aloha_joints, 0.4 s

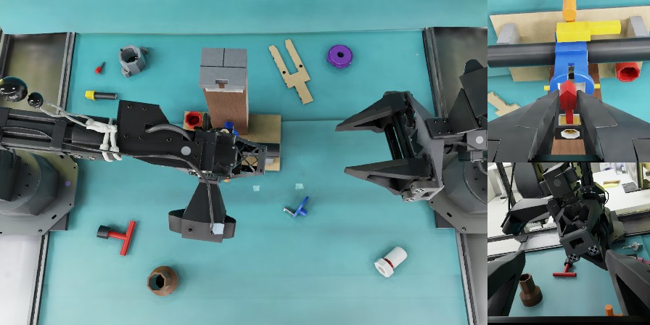R joints -4 -41 63 -18 -25 30, -7 -136 305, -6 100 4, 97 7 -22, 60. L joints -4 12 -3 15 80 89, 19 47 175, 25 -2 -97, 11 99 1, 11. Camera -158 -3 784, 26 2 -96, 0 -100 -2
[-0.077, 0.201, -0.052, 0.255, 1.401, 1.549, 0.16, -0.077, -0.721, 1.099, -0.321, -0.438, 0.519, 0.89]

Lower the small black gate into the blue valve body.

[-0.065, 0.226, -0.008, 0.275, 1.341, 1.515, 0.00, 0.006, -1.074, 1.001, -0.099, 0.186, 0.213, 0.90]
